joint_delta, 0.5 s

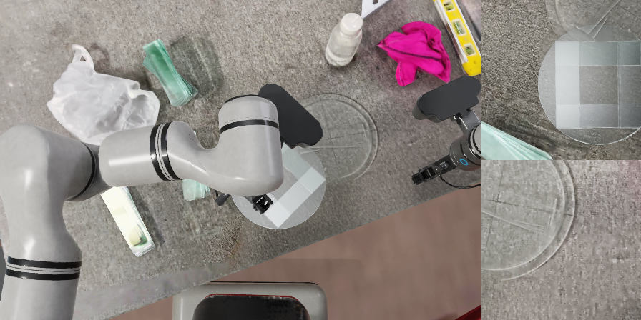R joints 38 66 -105 -84 -104 -100 181, 327 -341 73, 0 0 -100, 42 -91 0, 47. L joints -97 -91 120 79 89 106 -220, 271 5 161, 0 1 -100, -71 -71 -1, 47. Camera 157 -1 880, 23 2 -97, 1 -100 -2

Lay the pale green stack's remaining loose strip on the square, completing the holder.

done
